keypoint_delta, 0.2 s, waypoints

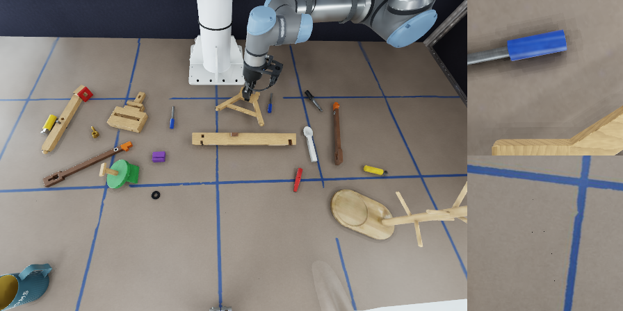R -809 510 301, 0 100 7, -99 2 -16, 35. L 95 644 575, 0 100 0, -36 -1 -93, 38. Camera 703, 4 91 41, 100 -5 0

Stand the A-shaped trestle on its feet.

R500500500504500501496500499 L493496498501498521469500452
